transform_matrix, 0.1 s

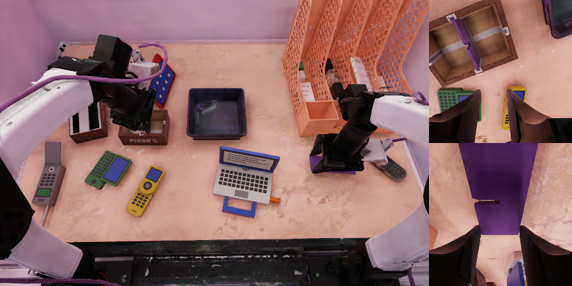R 280 -275 28, -6 0 -100, -99 11 6, 47. L 346 198 118, 32 -21 -92, -35 -93 9, 34. Camera -24 18 701, 48 -1 -88, -1 -100 0
right matrix: -0.106 -0.992 -0.062 0.280 -0.994 0.106 0.002 -0.275 0.005 0.062 -0.998 0.028; gripper: 0.047
left matrix: 0.879 -0.354 0.319 0.346 -0.298 -0.931 -0.210 0.198 0.371 0.090 -0.924 0.118; gripper: 0.034

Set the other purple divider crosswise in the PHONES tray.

right matrix: 0.130 -0.991 0.037 0.304 -0.991 -0.131 -0.016 -0.268 0.021 -0.034 -0.999 0.078; gripper: 0.001
left matrix: 0.747 -0.656 0.110 0.338 -0.550 -0.702 -0.452 0.182 0.374 0.277 -0.885 0.156
